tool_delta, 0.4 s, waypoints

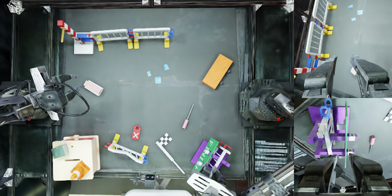R 203 698 -230, 18 93 32, -86 -1 52, 23. L -233 599 59, 60 70 39, 22 32 -92, 22. Camera 853, -3 100 2, 100 3 0

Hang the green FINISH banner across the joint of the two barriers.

R501501546501500500499 L500501502500499501501
